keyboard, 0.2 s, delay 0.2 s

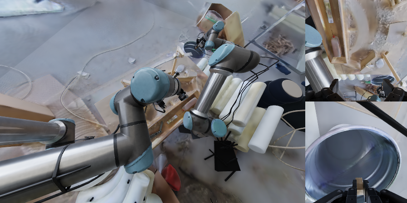R 588 699 914, 5 91 42, -78 -22 58, 15. L 168 391 212, 53 74 41, -61 0 79, 88. Camera 765, 8 95 31, 100 -9 0

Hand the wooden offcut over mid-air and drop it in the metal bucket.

R> x10 L> x1
